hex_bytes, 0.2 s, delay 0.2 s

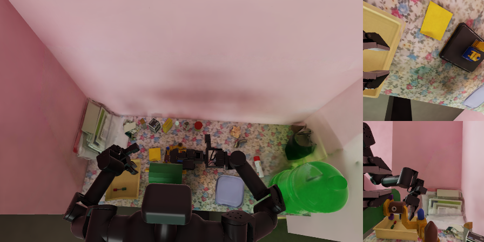R -5 1092 275, -100 1 5, 1 100 2, 31. L -273 1288 244, 46 85 -26, 32 -43 -84, 39. Camera 1399, 0 92 40, 100 -1 0

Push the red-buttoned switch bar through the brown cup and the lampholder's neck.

800800800800800800B3569B8557E38BB76B8B0C30
